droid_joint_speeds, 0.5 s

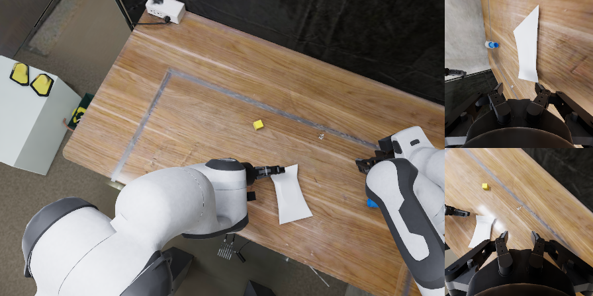R joints -24 14 25 -119 14 145 -102, 636 -221 220, 24 23 -94, 70 -71 0, 55. L joints 6 23 -23 -134 -125 148 -146, 525 8 87, 47 -68 -57, -21 53 -82, 75. Camera 311 103 1036, 23 9 -97, 38 -93 0

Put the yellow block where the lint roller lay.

[0.00, 0.00, 0.00, 0.00, 0.00, 0.00, 0.00, 0.35, -0.01, -0.06, 0.01, -0.03, 0.05, 0.00, -0.04, 0.12]
